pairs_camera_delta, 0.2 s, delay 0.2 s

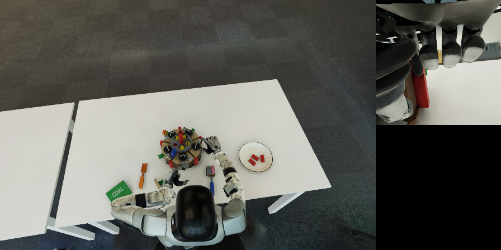R 88 111 1211, -42 15 90, 22 97 -6, 38, tips -14 -71 137, -15 -123 135, 2 -82 86, 16 -84 82, 28 -86 76. L -14 249 1049, 89 0 46, -27 -80 53, 50, tips 13 66 138, 10 130 135, 17 82 84, 30 83 78, 44 87 71. Camera 1121, -2 -56 -83

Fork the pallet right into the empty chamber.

R: position x=+21 y=-9 z=-23 rotation rx=+0.5 ry=+0.5 rz=-3.3 grip=-2 thumb thumb_x=+0 thumb_y=+0 thumb_z=+0 index index_x=+0 index_y=+0 index_z=+0 middle middle_x=+0 middle_y=+0 middle_z=+0 ring ring_x=+0 ring_y=+0 ring_z=+0 | L: position x=+0 y=+0 z=+0 rotation rx=-0.1 ry=+0.0 rz=+0.0 grip=+3 thumb thumb_x=+0 thumb_y=+0 thumb_z=+0 index index_x=+0 index_y=+0 index_z=+0 ring ring_x=+0 ring_y=+0 ring_z=+0
